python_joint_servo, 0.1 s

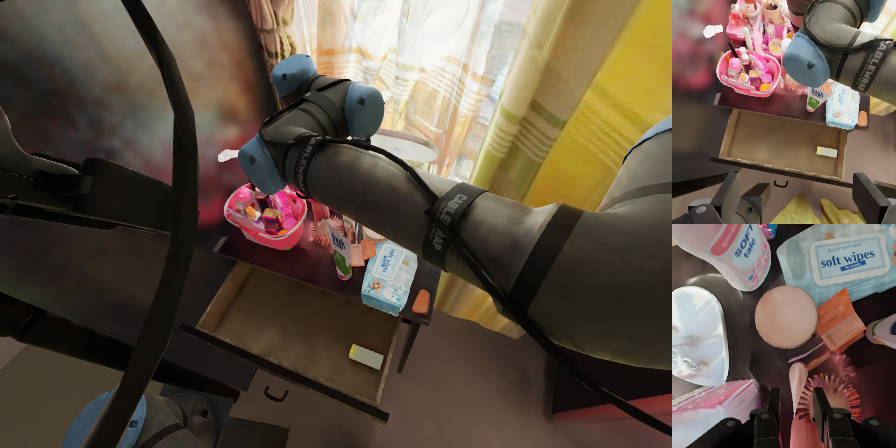R joints -33 -129 -60 -89 82 -189, 525 127 148, 1 -21 -98, -92 39 -9, 30. L joints -113 -49 -94 -105 99 -20, 174 211 512, 42 -1 -91, -2 -100 0, 88. Camera 57 11 696, 56 18 -81, 18 -98 -10
right.servo_j([-0.571, -2.258, -1.053, -1.550, 1.439, -3.293])
right.gripper.move(0.030)
left.servo_j([-1.970, -0.859, -1.642, -1.831, 1.731, -0.357])
left.gripper.move(0.088)

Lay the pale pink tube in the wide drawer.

right.servo_j([-0.619, -2.206, -1.171, -1.397, 1.554, -3.273])
